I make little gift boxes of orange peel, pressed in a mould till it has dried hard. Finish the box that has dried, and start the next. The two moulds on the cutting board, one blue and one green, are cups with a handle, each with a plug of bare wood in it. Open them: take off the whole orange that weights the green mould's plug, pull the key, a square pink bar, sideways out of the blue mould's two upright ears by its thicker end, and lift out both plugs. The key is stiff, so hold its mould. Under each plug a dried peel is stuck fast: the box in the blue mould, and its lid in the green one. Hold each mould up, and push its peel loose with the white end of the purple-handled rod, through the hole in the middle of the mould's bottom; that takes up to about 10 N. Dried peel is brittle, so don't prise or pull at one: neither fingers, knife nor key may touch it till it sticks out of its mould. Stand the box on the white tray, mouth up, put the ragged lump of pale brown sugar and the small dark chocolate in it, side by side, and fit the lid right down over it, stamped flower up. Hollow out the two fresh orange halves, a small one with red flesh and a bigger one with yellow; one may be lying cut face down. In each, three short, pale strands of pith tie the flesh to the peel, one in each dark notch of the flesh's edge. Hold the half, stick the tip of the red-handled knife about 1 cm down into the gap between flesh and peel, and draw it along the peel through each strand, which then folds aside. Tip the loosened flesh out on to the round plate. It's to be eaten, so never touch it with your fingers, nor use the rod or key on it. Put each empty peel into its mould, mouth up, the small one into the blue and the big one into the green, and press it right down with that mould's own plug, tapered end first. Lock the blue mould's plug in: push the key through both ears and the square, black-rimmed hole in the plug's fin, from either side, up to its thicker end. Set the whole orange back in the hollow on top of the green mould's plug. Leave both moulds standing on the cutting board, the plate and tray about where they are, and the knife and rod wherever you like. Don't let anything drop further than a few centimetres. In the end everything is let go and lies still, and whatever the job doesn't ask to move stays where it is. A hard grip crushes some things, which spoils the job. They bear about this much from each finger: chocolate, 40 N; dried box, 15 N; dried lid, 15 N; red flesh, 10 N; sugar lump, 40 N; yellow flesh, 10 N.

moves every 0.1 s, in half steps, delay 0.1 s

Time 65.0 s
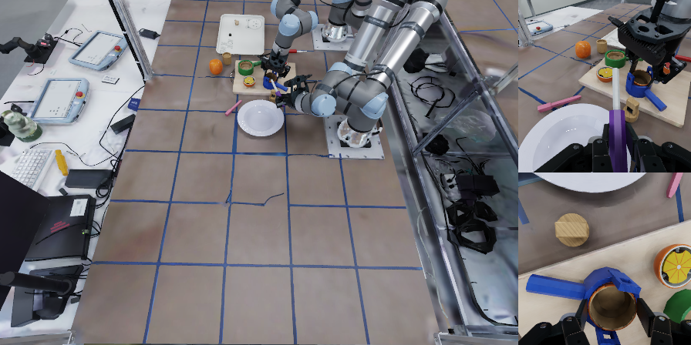C561 R525733517482597513406479528058 L533711463459559570586500550019

R505490501
R504490500
R502492499
R502492499
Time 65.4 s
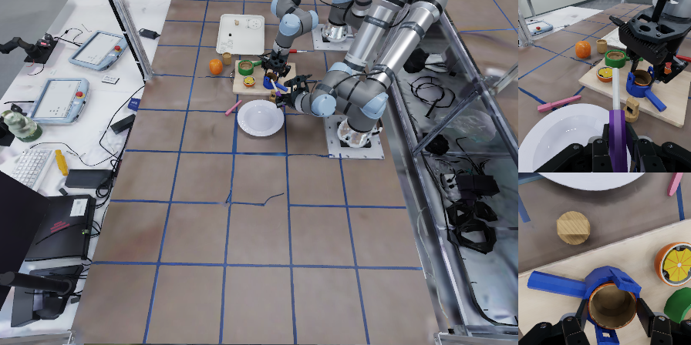C561 R526732517482597513406479528058 L533711463459559570586500550019

R500492500
R502492499
R500492500
R500494500
R500494500
R500494500
R500494500
R502494499
R502494499
R502496499
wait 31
R500480500
R500460500
R500446500
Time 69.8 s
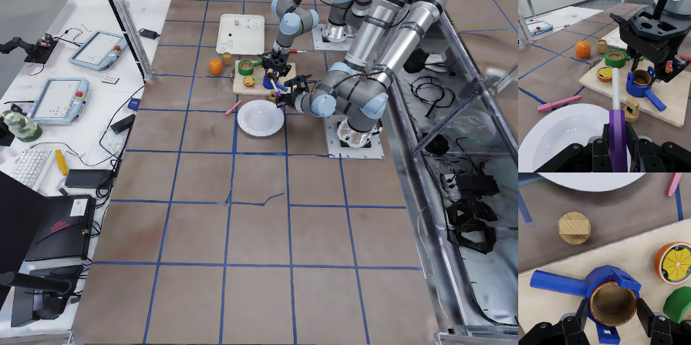C561 R526731517482597513406479528058 L533711463459559570586500550019

R498438501
R500452500
R500466500
R500480500
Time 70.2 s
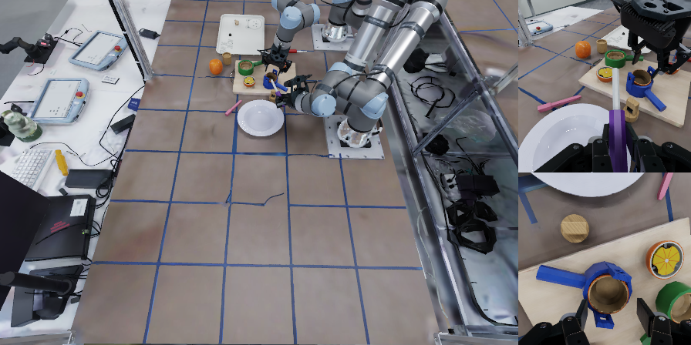C561 R526725517482597513406479528058 L533711463459559570586500550019

R500488500
R500494500
R499496498
hold
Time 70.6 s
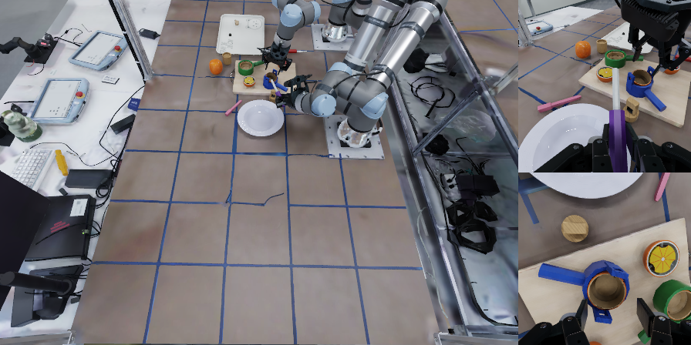C561 R526723517482597513406479528058 L533711463459559570586500550019

hold
hold
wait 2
R498498501496510493514
R498496501490520487514
